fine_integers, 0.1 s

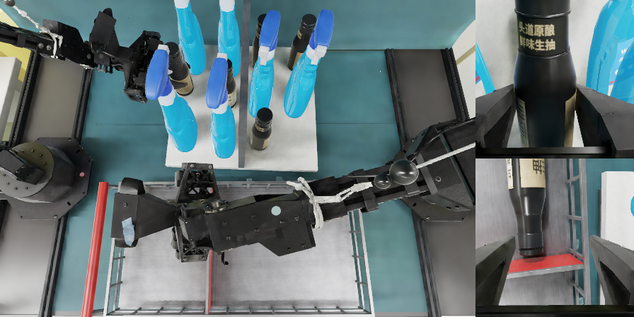R -81 107 175, 22 40 -89, 97 -5 22, 57. L 206 136 160, -20 -98 -3, -98 20 -6, 40. Camera -140 5 688, 28 1 -96, 0 -100 0
-8090,10657,17480,-20804,-20657,-6787,5706,20581,13622,15988,10502,-13614,10897,3991

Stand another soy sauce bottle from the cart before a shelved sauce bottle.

-9283,12871,16104,-20841,-20931,-6094,5770,20348,12817,13597,10456,-13272,10703,0
